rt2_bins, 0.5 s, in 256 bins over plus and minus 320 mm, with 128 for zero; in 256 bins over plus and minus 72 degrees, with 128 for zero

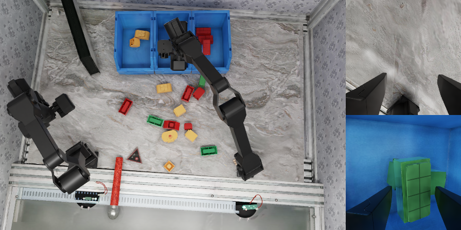R 480 -7 65, 45 17 -88, 89 4 46, 43. L 128 409 152, 3 1 -100, 63 -78 1, 52. Camera -53 -26 1223, 20 1 -98, 6 -100 0

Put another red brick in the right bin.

0 96 134 143 128 129 138 72 128 128 128 128 128 128 101
